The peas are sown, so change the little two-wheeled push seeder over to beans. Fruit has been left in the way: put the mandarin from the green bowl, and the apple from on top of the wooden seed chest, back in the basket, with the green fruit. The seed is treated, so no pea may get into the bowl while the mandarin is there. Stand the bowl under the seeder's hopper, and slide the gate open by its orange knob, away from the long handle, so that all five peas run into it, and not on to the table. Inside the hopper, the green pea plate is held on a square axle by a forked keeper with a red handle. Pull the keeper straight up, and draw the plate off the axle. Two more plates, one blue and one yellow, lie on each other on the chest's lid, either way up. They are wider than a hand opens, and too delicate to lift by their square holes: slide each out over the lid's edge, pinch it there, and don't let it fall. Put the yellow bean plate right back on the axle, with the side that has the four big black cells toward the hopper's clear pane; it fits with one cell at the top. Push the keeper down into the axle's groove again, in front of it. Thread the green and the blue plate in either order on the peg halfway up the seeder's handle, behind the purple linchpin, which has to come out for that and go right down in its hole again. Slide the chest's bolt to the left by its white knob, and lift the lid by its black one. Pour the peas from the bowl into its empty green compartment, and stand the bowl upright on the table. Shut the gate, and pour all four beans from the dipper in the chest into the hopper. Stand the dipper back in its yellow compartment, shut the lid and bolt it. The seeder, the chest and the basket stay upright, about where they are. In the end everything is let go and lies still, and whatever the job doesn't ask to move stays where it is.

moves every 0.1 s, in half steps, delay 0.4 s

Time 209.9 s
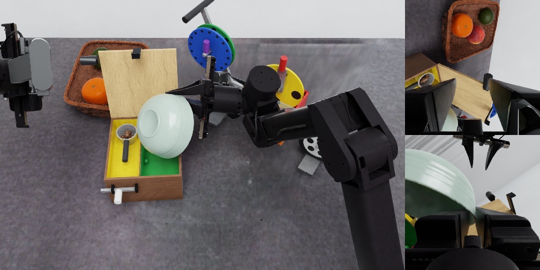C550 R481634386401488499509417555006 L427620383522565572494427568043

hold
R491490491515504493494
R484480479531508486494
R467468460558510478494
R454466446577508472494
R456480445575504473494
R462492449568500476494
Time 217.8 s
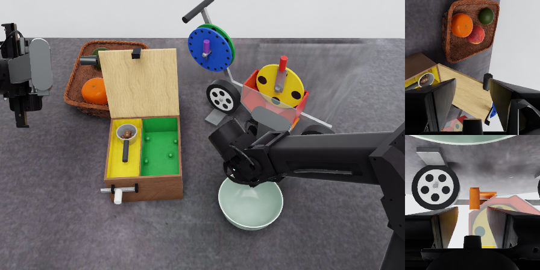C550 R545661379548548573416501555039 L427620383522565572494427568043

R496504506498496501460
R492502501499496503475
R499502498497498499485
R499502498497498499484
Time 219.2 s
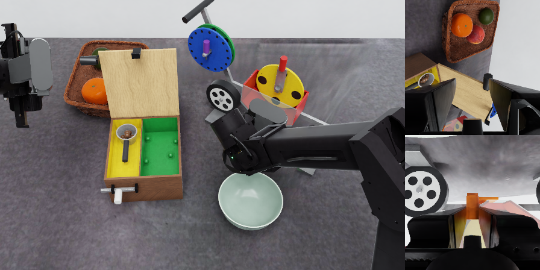C550 R544664387548549573416501554016 L427620383522565572494427568043

R487502506
R486502508
R484502509
R486502508
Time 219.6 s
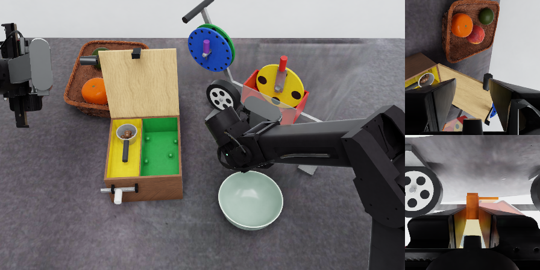C550 R541664389548549573416501554016 L427620383522565572494427568043

R491502504
R495502502
R496502502498498501521
R496502502500498500521
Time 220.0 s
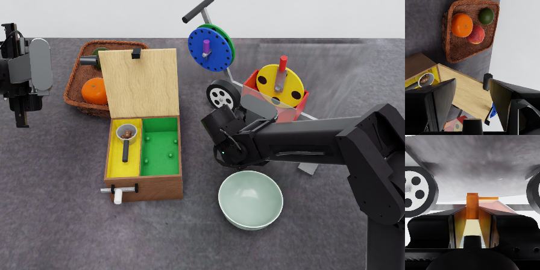C550 R540664390548549573416501554016 L427620383522565572494427568043

R496502502500500500516
R496500502
hold
hold
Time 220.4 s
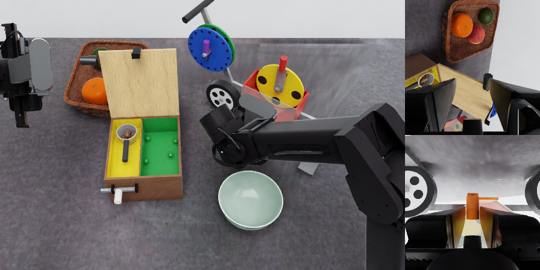C550 R539664390548549573416502554026 L427620383522565572494427568043

hold
hold
hold
hold
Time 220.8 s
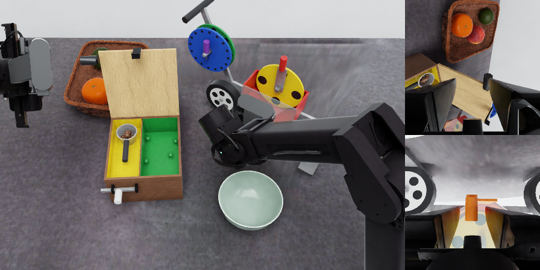C550 R539665390548549573416502553035 L427620383522565572494427568043

hold
R491490484 L509512496498490495492
R480480470 L520526491497480488492
R480472456500496500500 L534546487493464475485
R490468452500496500500 L544558487493452464489
R521472449501484502500 L549564487490444454493
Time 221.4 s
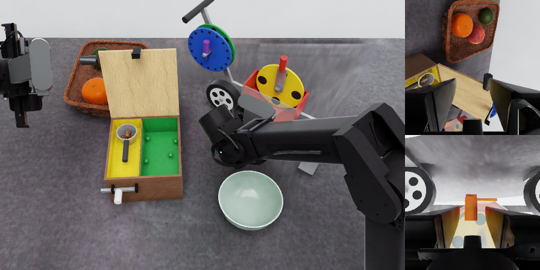C550 R538665390548549573416501554035 L427620383522565572493427568042

R546476447502474504500 L549562487490442448500
R563470450502460505500 L547558488488440444500
R568466450504450505500 L547558488485440441500
R578466459508444499500 L545556489481436443500
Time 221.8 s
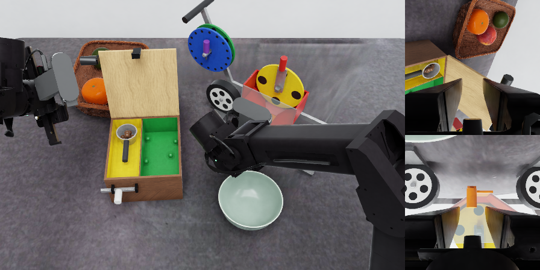C550 R536660382544549575414501551035 L436630379518567572469434568026

R584468467510442493500 L544558487477432444500
R589466465509452491500 L540554487480426450500
R588462456509462490500 L536554486482422455500
R574470450506472489500 L527546488489426465500
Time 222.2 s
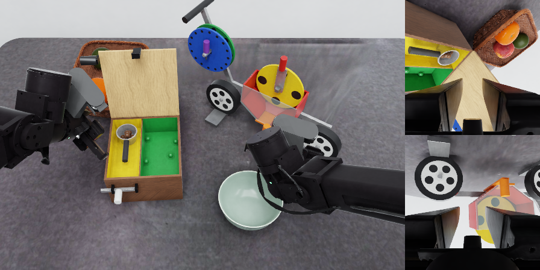C550 R551654371525548584405496530035 L446643376515570570428459556025

R560478447502478490500 L521540488493432475500
R539486459500484496500 L513526494496448482500
R521490469499486498500 L505518498499460487500
R503494483500490500500 L496506502500476496500
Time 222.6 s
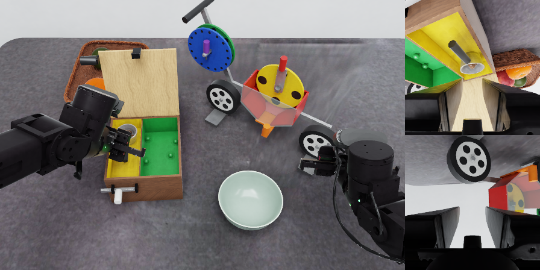C550 R571647363507542591400498509035 L455654372508576565403490524025

R495494494502492499500 L493500503503488501500
R492492501504494500500 L490498502503494503500
R494490501504494500500 L493498503
R494490501504496500500 L493498503
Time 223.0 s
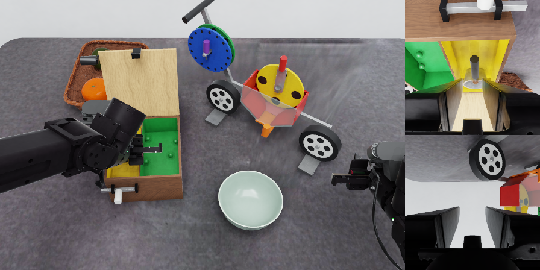C550 R580645356503542591400501503035 L459659370498578562400502496025

R494490501 L493498503
R496494502 L495498502
R496494502
R498496501
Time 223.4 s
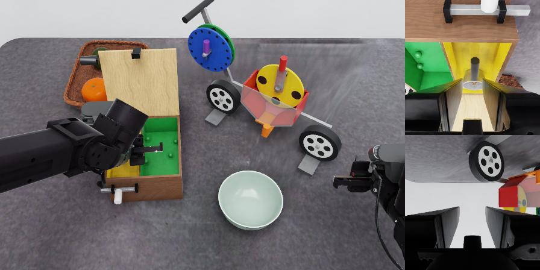C550 R580645355502542591400501501035 L459660370497578562400502493025

hold
hold
hold
hold
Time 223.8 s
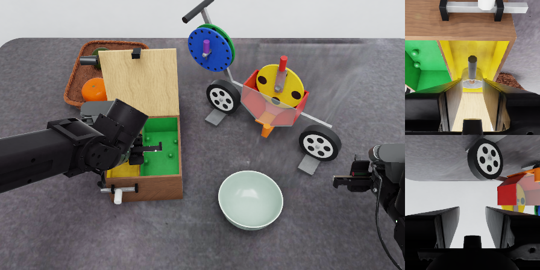C550 R579644355501541591400501501035 L458659370496577563400501492025

L499512512
L499524522
L499522518
L502520514
L503518516
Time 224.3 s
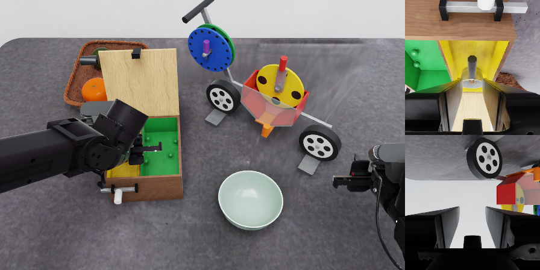C550 R579644355501541591400501500035 L458659371495577563400501492025

L502520514
L502514510
L503514507
L501516508
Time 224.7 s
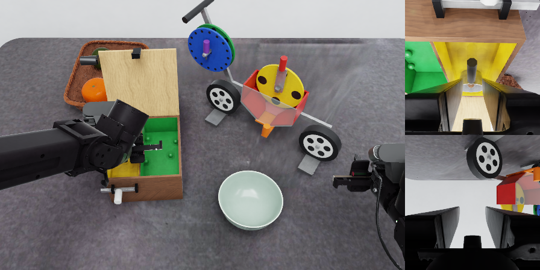C550 R579644355501541591400501500035 L458663374494577564400501490025

L501516508
L502516510
L501514508
L502508505498502501475
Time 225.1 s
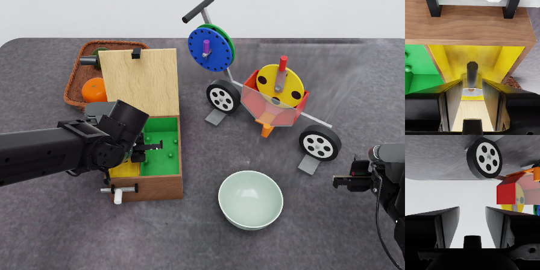C550 R579644355501541591400501500035 L458665376495577564400501490025

L503504501498502501475
L502504499498502501487
L502504499498502501489
L502504499498502501489
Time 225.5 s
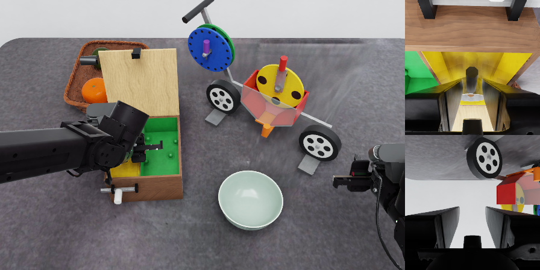C550 R579644355501541591400501500035 L458667378494577564400501490019

L502504499498502501489
hold
hold
hold
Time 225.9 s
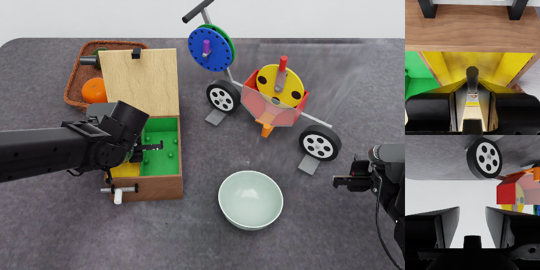C550 R579644355501541591400501500035 L458668378495577564400501490012

hold
L500482496
L501462493
L501444493
L502434499
L521438497508510508490
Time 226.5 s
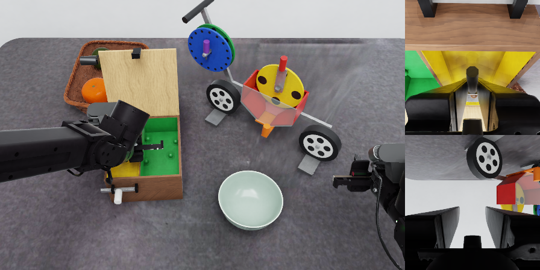C550 R579644355501541591400501500035 L458667378495577563400500491012

L541442495511520515490
L572434505514532522490
L594426515515538524490
L606428527517540523490
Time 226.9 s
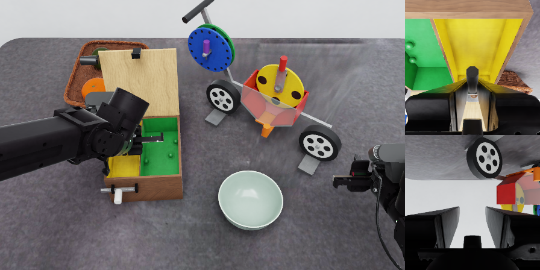C550 R579644355501541591400501500035 L459659377496578562400500493012

L608436531514542522490
L608442541514540522490
L609446548513540520490
L608460559513540520490
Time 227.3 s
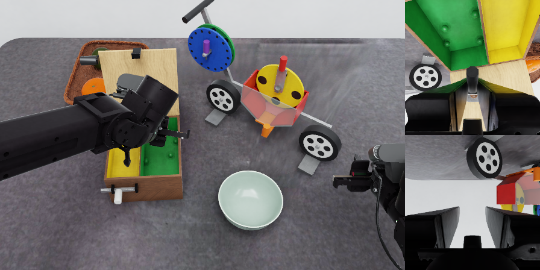C550 R579644355501541591400501500035 L476647378503573568402489516012

L607470568513540520490
L594486572513536518490
L581496569509530516490
L554504557508520512490
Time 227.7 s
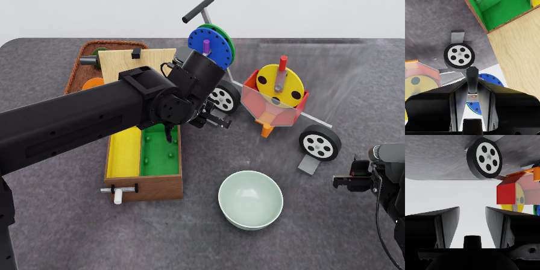C550 R579644355501541591400501500035 L498638386513569571412475541012

L534508546506512508490
L520510535503506503490
L518512531
L511508519
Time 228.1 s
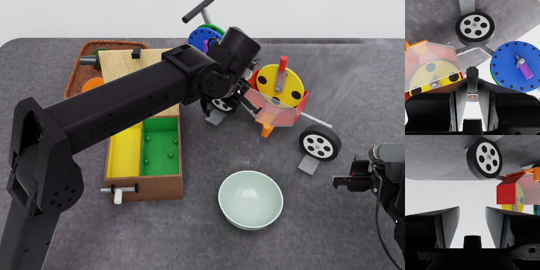C550 R579644355501541591400501500035 L516637399521567571426463557012

L504500509
L501492506
L501490506
L501492506
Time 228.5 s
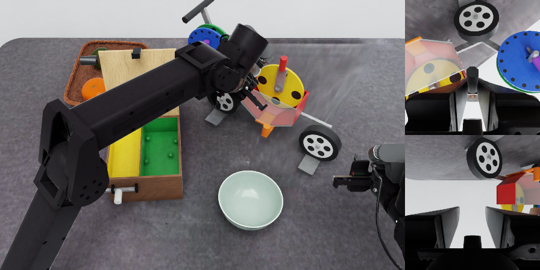C550 R579644355501541591400501500035 L521640405523567571430460560012

L501492506
L502494504
L502494504
hold
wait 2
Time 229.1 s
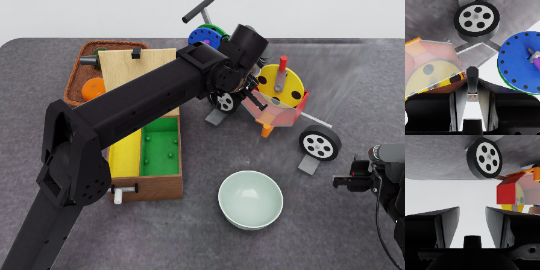C550 R579644355501541591400501500035 L521640405523567571430460560012

hold
L501498502509496516490
L502494504520492530490
L498498501531492550490
L499502494538494560490
L498498496537496558490
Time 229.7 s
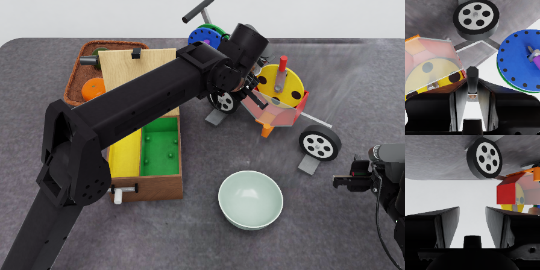C550 R579644355501541591400501500035 L521639406522566572430459559012

L499494498535496548490
L496494502533496544490
L500494500532498543490
L504492498532498543490
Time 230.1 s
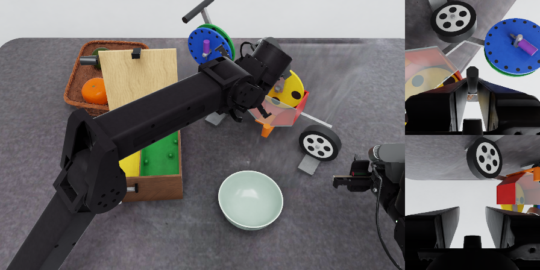C550 R579644355501541591400501500035 L522639406503554584444431546012

L505492496530498542490
L505490496531498541490
L506490495530500543490
L508486494530500543490
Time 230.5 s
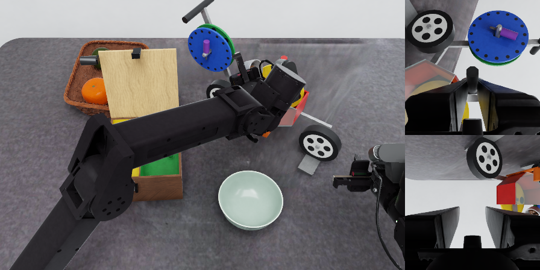C550 R579644355501541591400501500035 L522639406490534593467410529012

L508484492531500541490
L508484492531502541490
L509486491530502542490
L509488491525502537490
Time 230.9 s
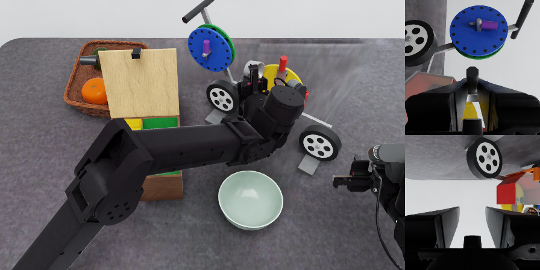C550 R579644355501541591400501500035 L523639405484512598492401511012

L511488491521504532490
L510490493513504520490
L509494496507504510490
L508498499502502505490
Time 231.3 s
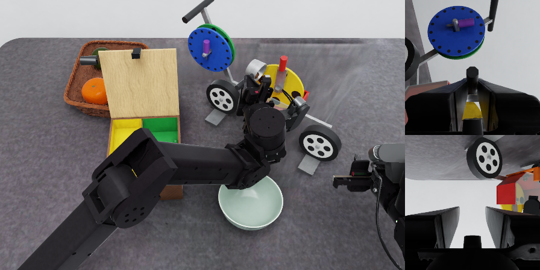C550 R579644355501541591400501500035 L524637404484490598516402493012

L509500500
L508504499
L506504499
L506504499
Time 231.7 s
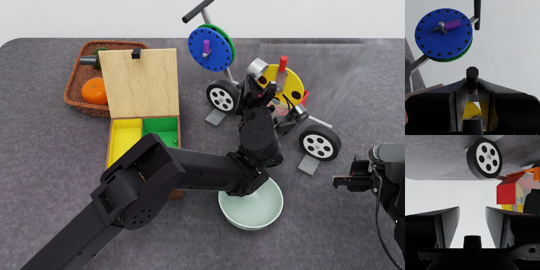C550 R579644355501541591400501500035 L524635403486481597526404485012

L504502500
L504502500
hold
hold
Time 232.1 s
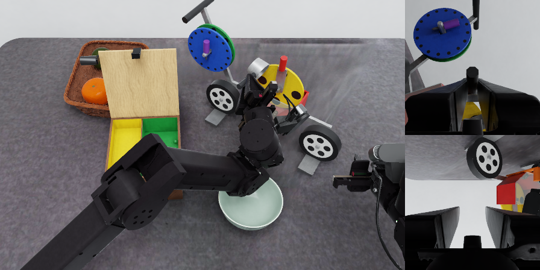C550 R579644355501541591400501500035 L525635403486481597526405485012

hold
hold
L495502502488500483490
L491504504477498469490
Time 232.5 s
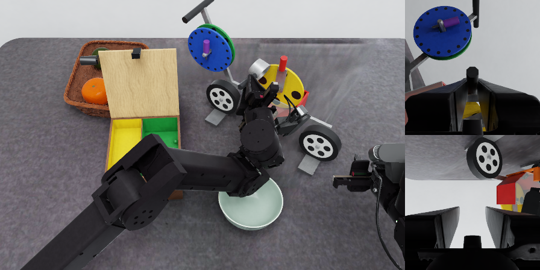C550 R579644355501541591400501500035 L526636403487481597527405485012

L482500504459496444490
L475498502451494425490
L473502499450492426490
L471510498453492433490
L463510481466492447490
